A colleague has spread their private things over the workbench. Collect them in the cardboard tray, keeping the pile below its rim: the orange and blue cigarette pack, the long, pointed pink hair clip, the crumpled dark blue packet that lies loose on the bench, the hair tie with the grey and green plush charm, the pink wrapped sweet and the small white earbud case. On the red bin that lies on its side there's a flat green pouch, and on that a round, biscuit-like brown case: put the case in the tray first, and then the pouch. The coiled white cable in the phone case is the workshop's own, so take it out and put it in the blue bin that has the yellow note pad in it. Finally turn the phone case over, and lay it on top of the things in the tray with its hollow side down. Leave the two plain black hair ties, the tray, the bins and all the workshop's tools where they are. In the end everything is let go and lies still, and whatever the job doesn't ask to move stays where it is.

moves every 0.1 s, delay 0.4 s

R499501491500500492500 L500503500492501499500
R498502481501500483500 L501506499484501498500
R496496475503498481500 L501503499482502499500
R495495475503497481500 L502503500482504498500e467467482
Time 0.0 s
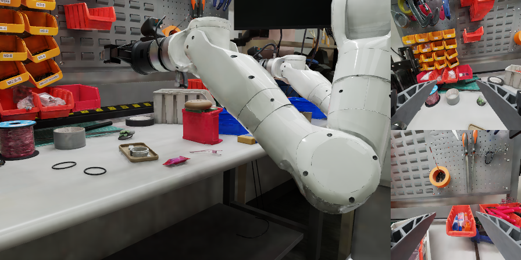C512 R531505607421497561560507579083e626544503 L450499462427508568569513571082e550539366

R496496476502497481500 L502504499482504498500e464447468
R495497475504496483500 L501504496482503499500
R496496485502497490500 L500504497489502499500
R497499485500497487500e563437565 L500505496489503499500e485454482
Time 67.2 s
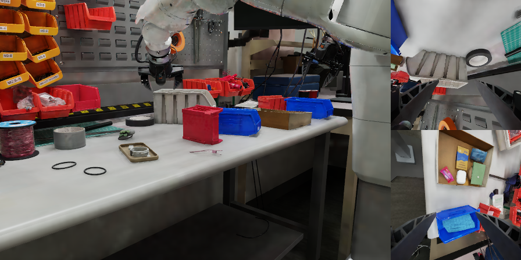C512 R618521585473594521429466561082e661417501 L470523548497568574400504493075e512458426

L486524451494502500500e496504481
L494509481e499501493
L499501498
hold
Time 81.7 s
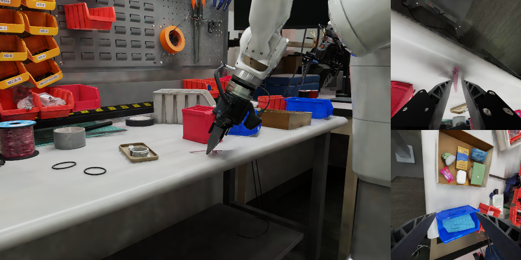C512 R618521585473594521429466561082e661417501 L506557461456590503475491404013e549418426

L501493500
L501486500
L500473501
L500465501
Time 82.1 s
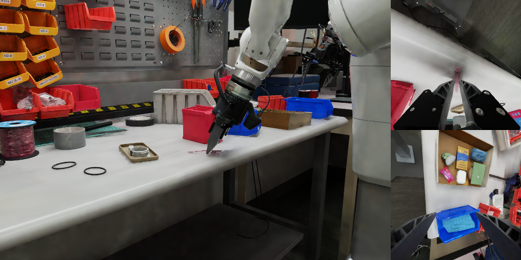C512 R618521585473594521429466561082e661417501 L506557462456590504474491404008e550418426

L498475503
L498490503
hold
hold
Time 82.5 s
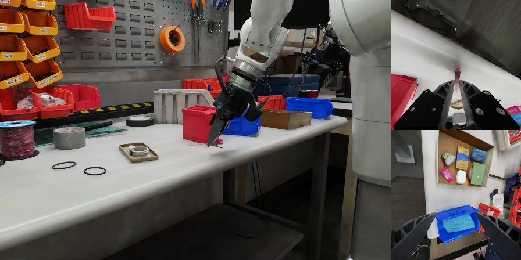C512 R618521585473594521429466561082e661417501 L507550461456590503474491404008e552415421

hold
L500480501498507498492
L501462501497515496492
L498451507498517497492
L500452509498517497492
L506457519499517498492
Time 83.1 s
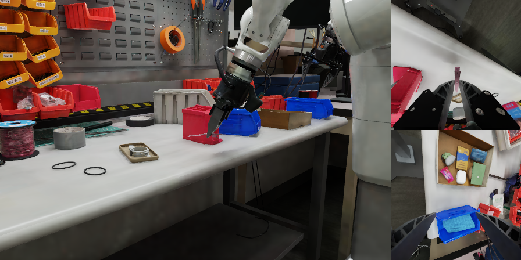C512 R618521585473594521429466561082e661417501 L507545461457590504472490405008e555412415

L511462526499517498492
L517477532499517497492
L517487534499516498492
L516496527499512498492
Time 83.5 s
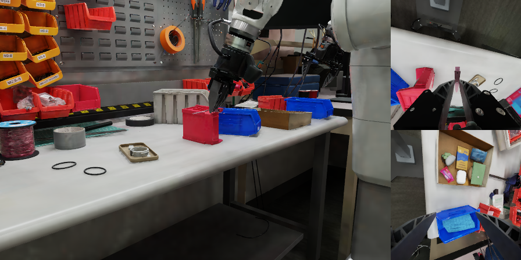C512 R618521585473594521429466561082e661417501 L509528463464593509448488415008e559409401

L516501527500512498492
L518505529499514498492
L517505525499512498492
L517506527500512498492
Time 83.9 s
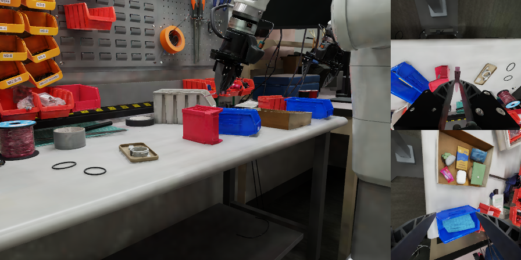C512 R618521585473594521429466561082e661417501 L515520475470594514430488429008e558409399

L518507530500514498492
L517507525499512498492
L518506526500512498492
L519507530500514498492
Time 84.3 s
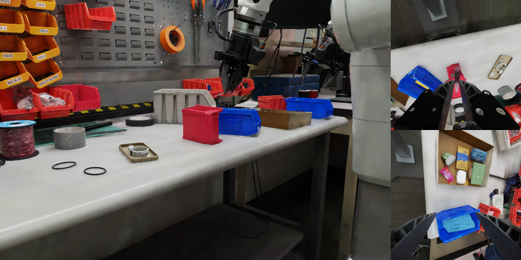C512 R618521585473594521429466561082e661417501 L521521485475595518419489443008e555410404

L517507525500512498492
L518507526500512498492
L520507529501514499492
L518506526501513498492
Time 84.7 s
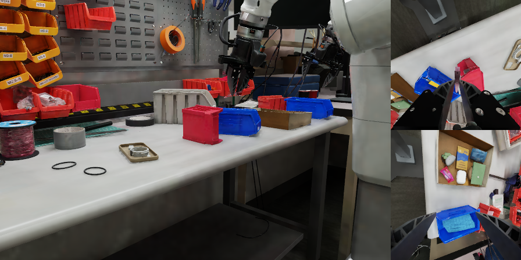C512 R618521585473594521429466561082e661417501 L528523496480596522409491459008e550413410

L518506525501513498492
L519507530501514499492
L518507526501512499492
L518506526502512499492
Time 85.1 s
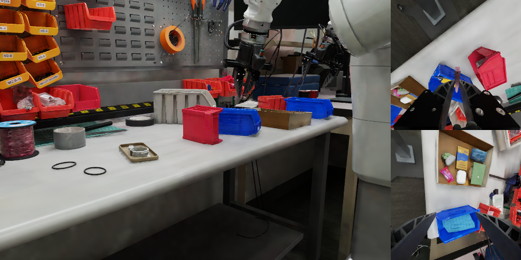C512 R618521585473594521429466561082e661417501 L535526507486596525403492477008e546416418

L519506528502513499492
L519507525501511499492e502510519
L518507526502512499492e504509520
L517506529503514500492
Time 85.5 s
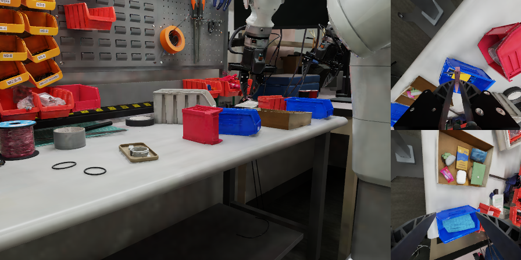C512 R618521585473594521429466561082e661417501 L540528516491596528401493493008e542421424

L515506525502511500492
L518506526502512500492
L520506529503514500492
L518506525503511499492e507511518
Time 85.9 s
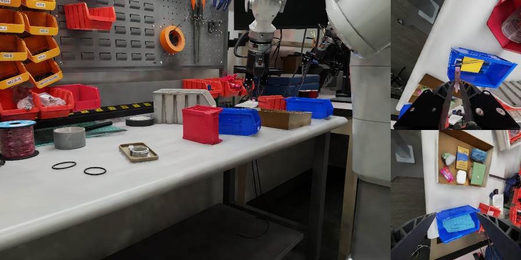C512 R618521585473594521429466561082e661417501 L548530528497595532401493513008e542426432

L518506526503511499492e510511518
L515507529504513501492
L514506525503511501492
L515506524503511501492
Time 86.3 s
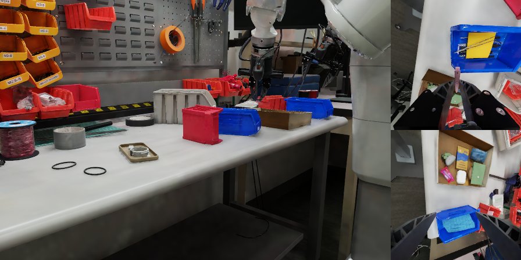C512 R618521585473594521429466561082e661417501 L555533538503593536405491531008e542431440

L518506530505513501492
L515507525504511500492
L515509524503511501492e501524516
L515511528504512502492e502528518
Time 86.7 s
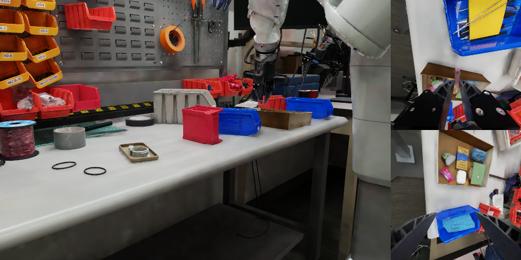C512 R618521585473594521429466561082e661417501 L561535549508592539412488546008e545437447

L519510524504510499492
L513519517503506499492
L507529513
L506526506
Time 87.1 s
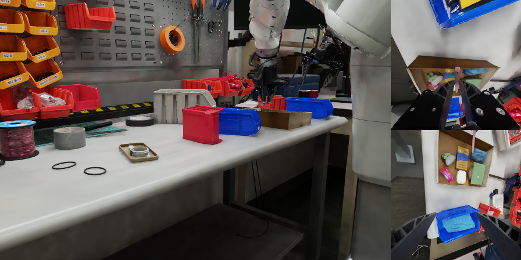C512 R618521585473594521429466561082e661417501 L567538559513590542422483560008e548444453

L503517502e494517504
L498512502e490515501
L503508500500500499514
L503503500500501499509
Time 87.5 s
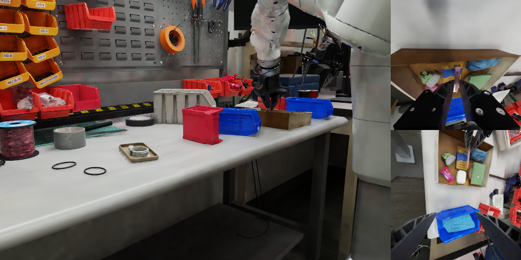C512 R618521585473594521429466561082e661417501 L572546566517588544427481565008e549453459

L501501500500501500506
hold
hold
hold
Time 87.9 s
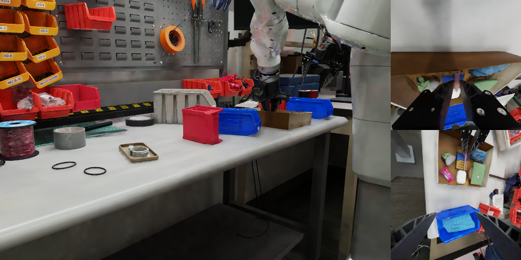C512 R618521585473594521429466561082e661417501 L572550567516588544427481566014e547458460

L502490498
L503479497
L502463499
L501455500
L501450502e501482492
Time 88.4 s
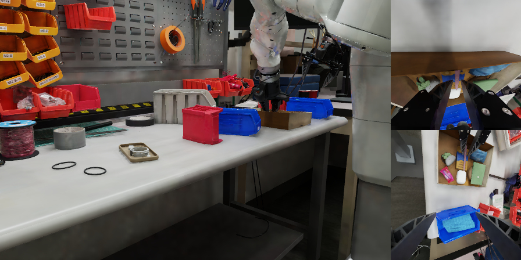C512 R618521585473594521429466561082e661417501 L572549566517588544427481566017e548457459

L500449502e502483492
L501448502501499499540
L500448502501499500540
L499468503501500500532
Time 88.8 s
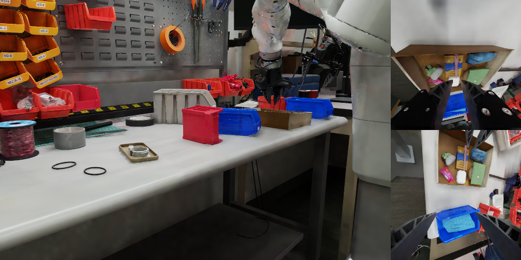C512 R618521585473594521429466561082e661417501 L573536565517589543428481566017e549451457

L500488502501500500513
hold
hold
hold
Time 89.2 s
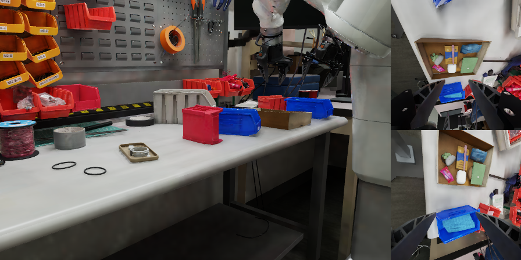C512 R618521585473594521429466561082e661417501 L573519565517589543427482566049e550445455

hold
L496498500501501501500e499499499
L482495501502502502500e493498496
L463492501504503503500e485497492
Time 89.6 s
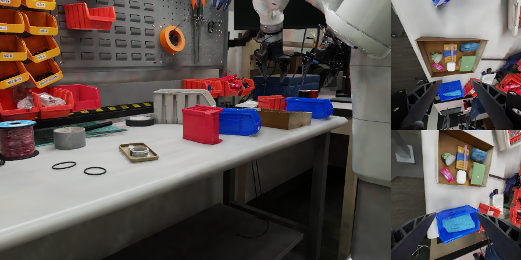C512 R618521585473594521429466561082e661417501 L573516566517588544427481566062e550444454

L444491499506504504500e477497487
L429493492505506506500e471497482
L419498481503507508500e468498478
L410502469502508509500e465498472
L405510453499510510500e463499467
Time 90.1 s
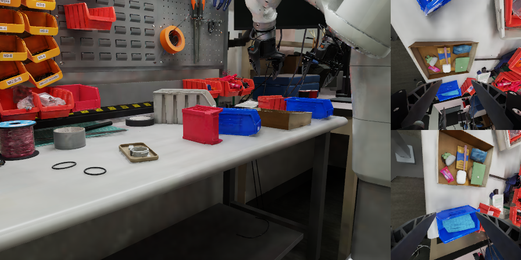C512 R618521585473594521429466561082e661417501 L563513566516586548430476568062e546443452

L403519437495511510500e463502464
L407528422492511509500e465504461
L412535409489511508500e467506458
L420540397485512507500e470509458
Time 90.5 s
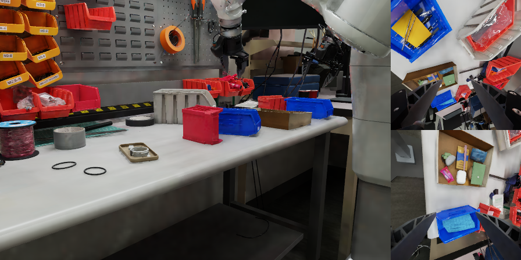C512 R618521585473594521429466561082e661417501 L530511557511586550443464574062e533442442

L431541390483512505500e475511458
L443541389483511503500e479511459
L455538392484510501500e483510462
L467534401485509499500e487510466
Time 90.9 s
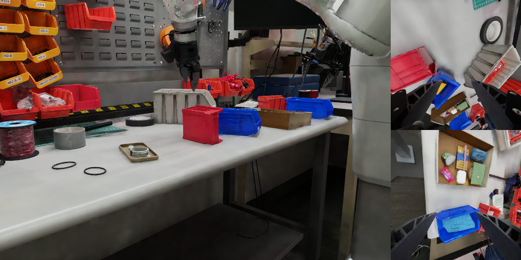C512 R618521585473594521429466561082e661417501 L492522524507592538463467587062e519443426

L477527416486507499500e491509473
L486520438490505499500e494507480
L494512464494503499500e497504488
L498505485497502499500e499502496
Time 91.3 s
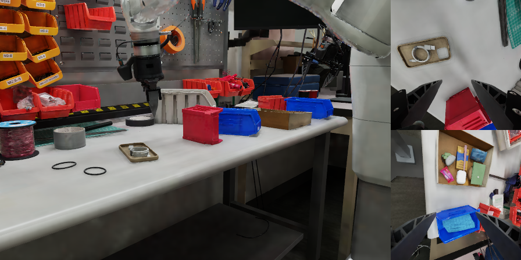C512 R618521585473594521429466561082e661417501 L469537480507599514479487597062e511447410

L501501497
hold
hold
hold
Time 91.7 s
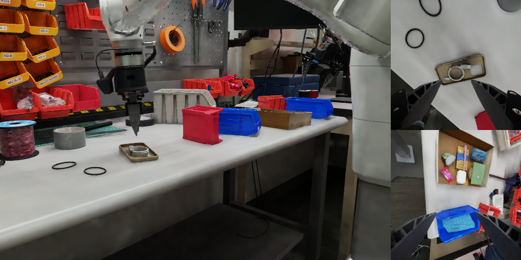C512 R618521585473594521429466561082e661417501 L463544459508600502485500599062e509450402

L501510501500506498500
L501520502500512496500
L500527501500508497500
L499528501500503498500
L500521500
